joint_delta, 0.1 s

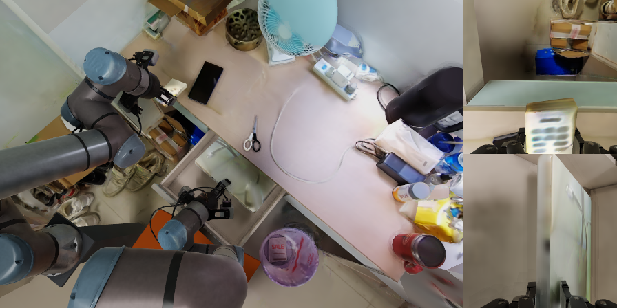R joints 120 -40 132 -220 -115 119, 459 -16 -63, 70 -9 -71, 70 -9 71, 27. L joints 75 -74 119 -155 -87 -6, 593 299 89, 33 -4 -94, 13 99 0, 48. Camera 384 -91 874, 19 13 -97, 55 -84 0

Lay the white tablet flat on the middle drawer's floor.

R498508501510508505473 L500500500500500500460
